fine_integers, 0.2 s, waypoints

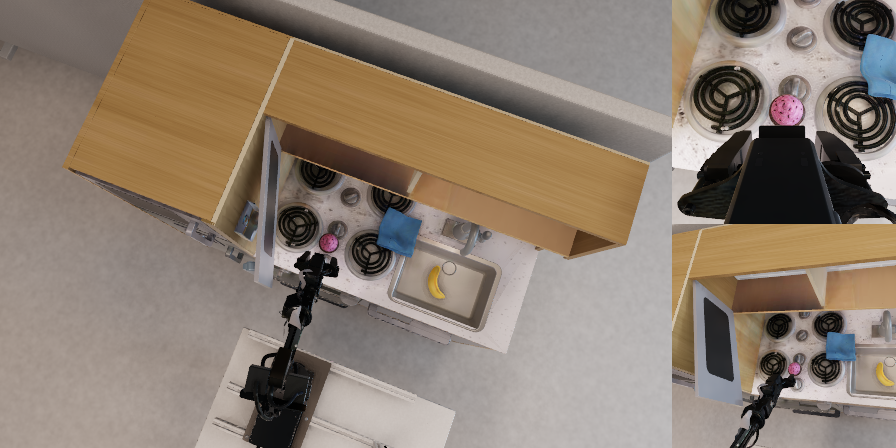R 284 31 201, 58 6 -81, 11 -99 1, 50. Camera 171 -56 1433, 16 6 -98, 33 -94 -1
28421,3142,20112,-29639,-1658,-9491,4981

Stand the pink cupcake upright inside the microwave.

30603,3271,16368,-29233,-1500,-10431,5031
